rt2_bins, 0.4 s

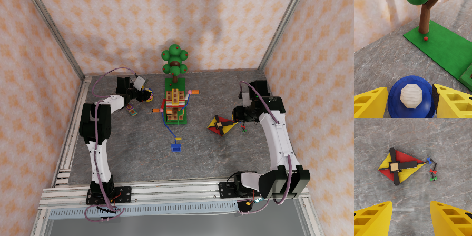R 268 -313 217, 40 0 -92, 0 -100 0, 45. L 554 145 80, 63 -57 -52, -67 -74 0, 52. Camera -175 4 956, 52 -3 -85, -5 -100 0

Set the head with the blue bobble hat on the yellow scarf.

0 128 128 128 128 128 128 131 128 128 128 129 128 128 228
